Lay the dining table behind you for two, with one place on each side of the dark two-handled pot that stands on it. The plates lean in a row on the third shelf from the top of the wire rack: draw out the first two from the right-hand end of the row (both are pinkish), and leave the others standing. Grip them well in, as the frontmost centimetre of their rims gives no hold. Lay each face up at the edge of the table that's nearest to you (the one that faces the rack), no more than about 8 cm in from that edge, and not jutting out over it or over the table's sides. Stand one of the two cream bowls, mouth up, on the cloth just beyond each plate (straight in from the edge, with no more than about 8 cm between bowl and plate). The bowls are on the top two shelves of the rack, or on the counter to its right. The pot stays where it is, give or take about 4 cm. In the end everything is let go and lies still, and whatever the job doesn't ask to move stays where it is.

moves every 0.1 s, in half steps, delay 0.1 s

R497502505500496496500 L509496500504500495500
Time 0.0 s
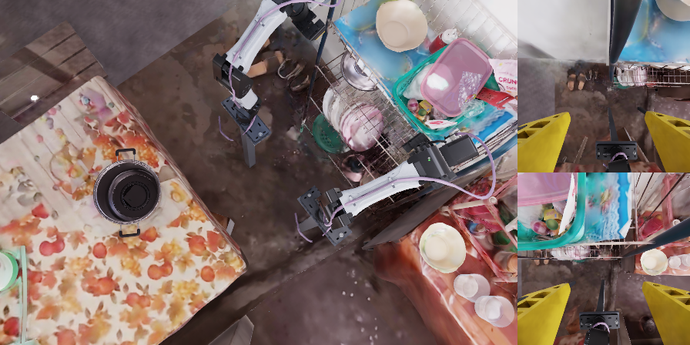C579 R626760311538588528558500419095 L543762421537588528561500421095

R498506510501494494500 L516490499506500492500
R475524519494480493500 L534484479507502486491
R452536526489468490500 L546472458506502478491
R428560537483452490489 L567468441503500470481
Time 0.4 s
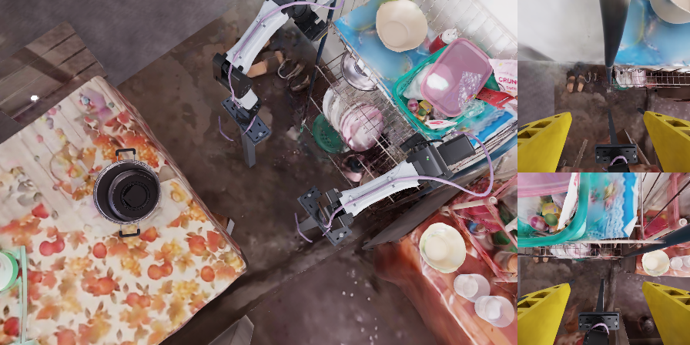C579 R624764313536589528562499422095 L547762420540587528559499419089

R418578539481444489489 L582466439498496466485
R414604541473438492483 L607464451492488461477
R418622543469436496488 L625464464488480455484
R432642554468440494481 L652458492482462445477
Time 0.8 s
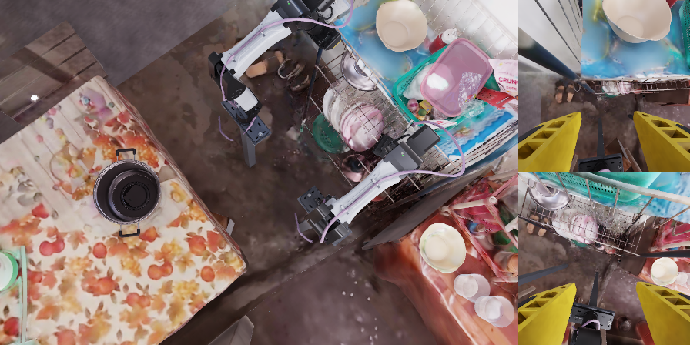C579 R605783320524593526587491451073 L563758407555580525555488417058

R449654562472444489487 L672454515476450438485
R469656571479454484483 L667468550473436439487
R482652580484464482489 L655474575475428440494
R492648587491474476483 L609490589477424450500
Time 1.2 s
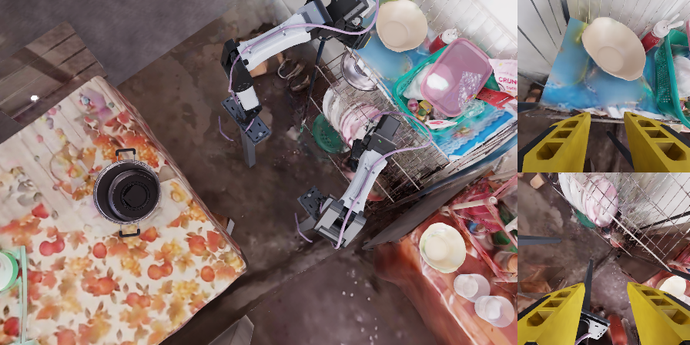C579 R594807327517597515597486478053 L585760408564572528566469431040

R495646590498478475488 L572506591477424460500
R495648590506486472483 L543512582480434468500
R497646591512490470489 L530522574482442476500
R496642593519496469489 L518518559488458483500
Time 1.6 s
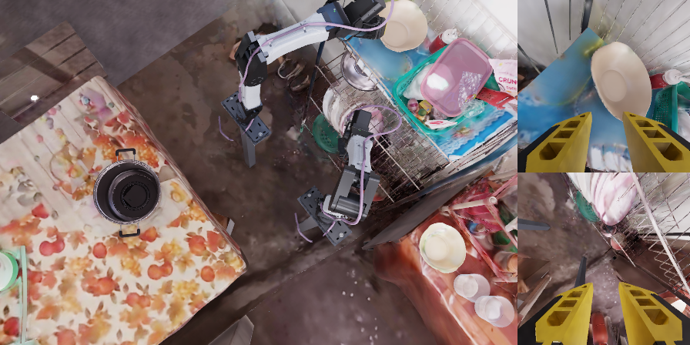C579 R589835336522597508597478496031 L597765418562567540578452460039

R499636597526498468494 L510516544493468488500
R504624605539502468500 L502502528497480492500
R506614613549504466500 L496490518501486494500
R513600614556508465500 L496490514502492496500
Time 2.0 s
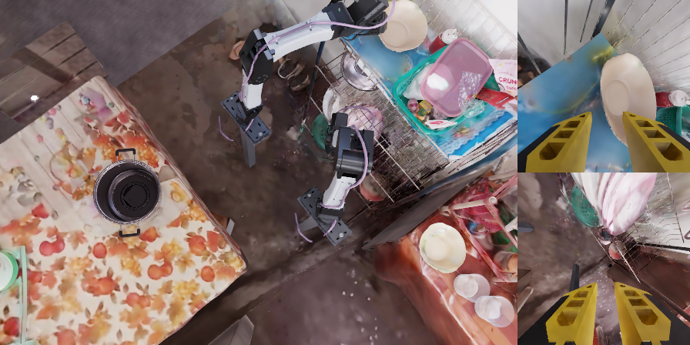C579 R586861345533594513594467501023 L598767423560566545580447473039

R518588612561510464500 L496490514502494496500
R530572609567514465500 L497490512502494496500
R537560610572518463500 L497490512502494496500
R542538590566520467500 L497490512502494496500
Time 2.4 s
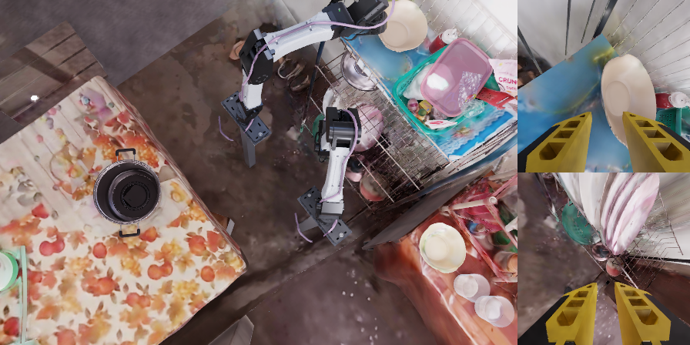C579 R587883356548582532587452491023 L598767423559566546580446474039

R542522571556520469500 L497490512504494497500
R542502557549518475500 L497490512504496497500
R540498547541518479500 L498492510
R537500535531516486500 L499492506
